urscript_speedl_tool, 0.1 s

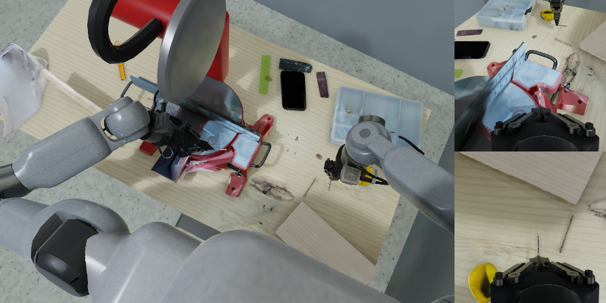R 328 981 202, 5 100 -7, -96 7 28, 3. L -47 897 274, 67 74 0, -1 1 -100, 2. Camera 1022, 0 96 28, 100 0 0

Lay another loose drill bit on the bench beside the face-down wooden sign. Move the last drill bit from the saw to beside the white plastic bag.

speedl(in_tool([0.004, -0.005, -0.002, 0.00, -0.01, 0.03]), a=5) # right
rq_move(255) # right
speedl(in_tool([0.000, 0.000, 0.000, 0.00, 0.00, 0.00]), a=5) # left
rq_move(255) # left
